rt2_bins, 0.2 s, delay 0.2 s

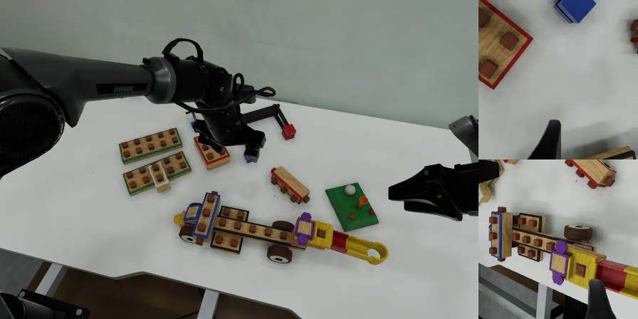R 289 -234 225, 14 63 -76, 9 -78 -62, 41. L 384 59 143, 15 -20 -97, -21 -96 16, 77. Camera 21 -22 643, 56 12 -82, 21 -98 0

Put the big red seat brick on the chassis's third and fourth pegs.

0 128 128 128 128 128 128 149 138 139 123 131 136 155 55
